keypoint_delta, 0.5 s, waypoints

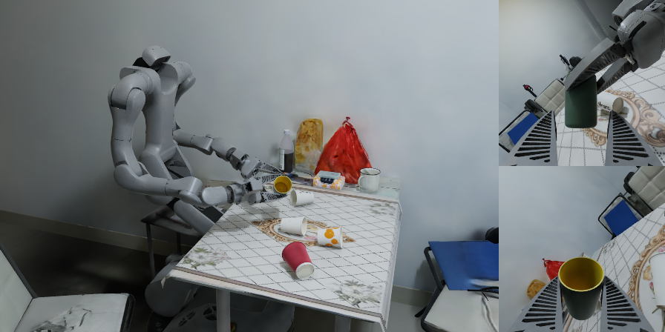R 126 713 1719, 84 8 54, 26 81 -53, 73. L 102 729 1782, 69 25 -68, -65 63 -43, 94. Camera 878, 0 34 94, 100 0 0

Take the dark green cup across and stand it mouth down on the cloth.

R500500500502505497499496503 L526506476498502497503496502
